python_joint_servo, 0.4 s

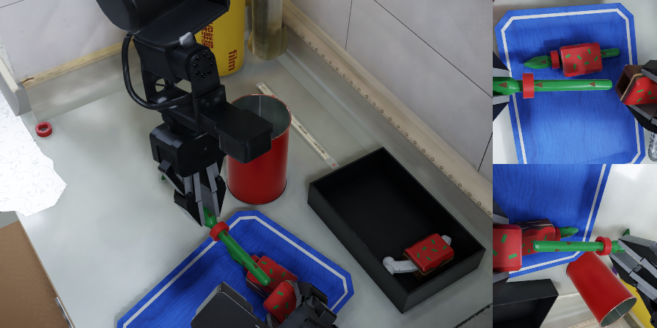R joints -80 -68 119 -127 -13 8 -1, 352 -86 91, 39 72 -57, 79 6 61, 42. L joints -84 45 -89 -122 76 73 -11, 331 79 113, -6 -28 -96, -98 -17 11, 17. Camera 90 -409 829, 35 55 -76, 85 -53 0
right.servo_j([-1.394, -1.192, 2.084, -2.218, -0.220, 0.143, -0.018])
right.gripper.move(0.042)
left.servo_j([-1.461, 0.781, -1.560, -2.129, 1.321, 1.278, -0.185])
left.gripper.move(0.017)

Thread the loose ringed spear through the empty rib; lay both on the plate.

right.servo_j([-1.391, -1.176, 2.079, -2.237, -0.234, 0.179, -0.036])
right.gripper.move(0.000)
left.servo_j([-1.463, 0.781, -1.560, -2.126, 1.319, 1.276, -0.188])
left.gripper.move(0.000)
